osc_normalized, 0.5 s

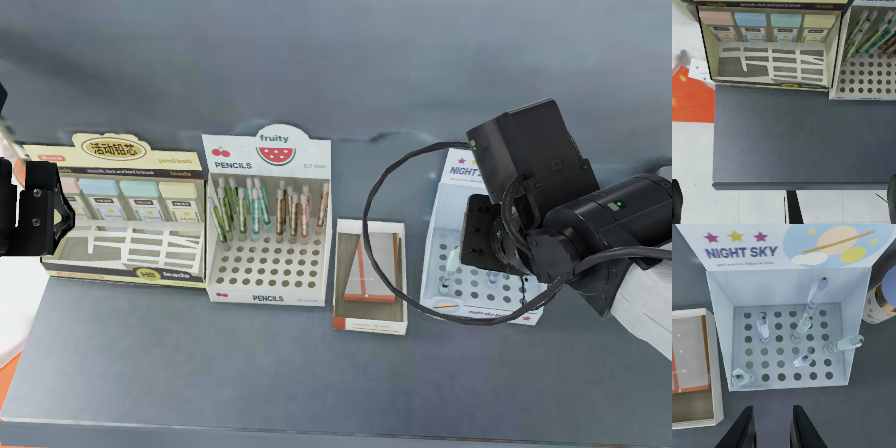R 335 -157 204, 57 -9 -82, -17 -98 -2, 20. L 276 287 324, 49 -2 -87, -1 -100 1, 98. Camera 10 16 706, 56 0 -83, 0 -100 0

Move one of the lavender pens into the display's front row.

[0.342, -0.200, -0.125, 0.007, -0.132, 0.078, 0.60, 0.000, 0.000, 0.000, 0.000, 0.000, 0.000, -1.00]
